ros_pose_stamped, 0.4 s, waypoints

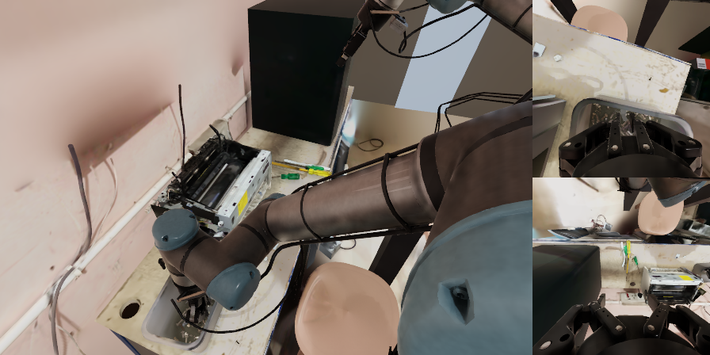R 365 -356 426, 46 0 -89, -1 100 0, 87. L 511 296 34, -1 0 -100, -32 95 0, 22. Camera 267 509 711, 27 -69 -67, -93 -36 0
right_pose: {position: {x: 0.3652, y: -0.3564, z: 0.4257}, orientation: {x: -0.006, y: 0.971, z: 0.001, w: 0.239}}
right_gripper: {position: 0.0872}
left_pose: {position: {x: 0.5109, y: 0.2962, z: 0.0340}, orientation: {x: 0.163, y: -0.987, z: -0.001, w: 0.004}}
left_gripper: {position: 0.0225}

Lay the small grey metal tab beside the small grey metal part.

left_pose: {position: {x: 0.5108, y: 0.2954, z: 0.0272}, orientation: {x: 0.168, y: -0.986, z: -0.001, w: -0.001}}
left_gripper: {position: 0.0222}
